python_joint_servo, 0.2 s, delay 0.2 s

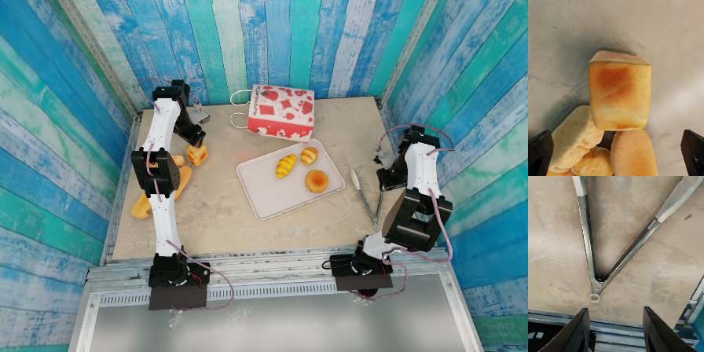R joints -25 84 69 -76 0 -37, 219 -404 136, -1 0 -100, 22 -98 -1, 34. L joints -4 132 133 -86 0 36, 462 269 141, 9 -1 -100, -65 -76 -6, 81. Camera -190 11 980, 49 -1 -87, -5 -100 -2
right.servo_j([-0.429, 1.467, 1.209, -1.328, 0.006, -0.645])
right.gripper.move(0.034)
left.servo_j([-0.073, 2.305, 2.320, -1.493, -0.005, 0.631])
left.gripper.move(0.081)

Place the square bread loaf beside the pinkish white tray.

left.servo_j([-0.072, 2.392, 2.176, -1.339, -0.007, 0.662])
left.gripper.move(0.080)
